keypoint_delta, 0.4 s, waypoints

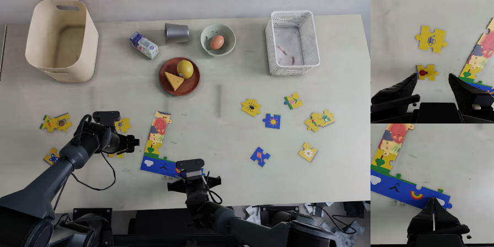R 27 819 1, -6 92 38, 99 2 12, 0. L -219 793 93, 0 100 -1, 100 0 3, 78. Camera 834, 0 98 21, 100 0 0

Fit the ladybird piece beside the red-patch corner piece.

R500503500505502498505502498 L486508490503499506495499493
